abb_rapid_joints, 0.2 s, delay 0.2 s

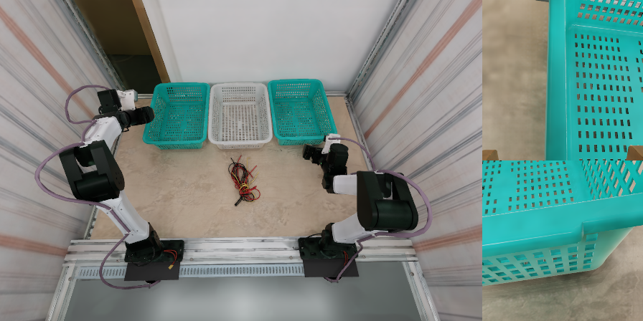R joints -4 88 22 39 0 5, 382 -335 74, 89 -6 -46, -11 -99 -8, 93. L joints 16 109 82 -17 19 3, 515 398 146, 74 -12 -66, 1 -98 19, 57. Camera -114 -1 851, 49 0 -87, -2 -100 -1
T_ROB_R: MoveAbsJ [-3.8,88.5,22.4,39.3,0.0,5.0], vmax, fine, tool0;
T_ROB_R: g_MoveTo 93.0;
T_ROB_L: MoveAbsJ [16.2,109.1,82.2,-16.9,19.2,2.7], vmax, fine, tool0;
T_ROB_L: g_MoveTo 57.0;

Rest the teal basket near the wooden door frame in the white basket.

T_ROB_L: MoveAbsJ [16.9,114.2,89.6,-21.2,21.6,2.3], vmax, fine, tool0;
T_ROB_L: g_MoveTo 56.1;
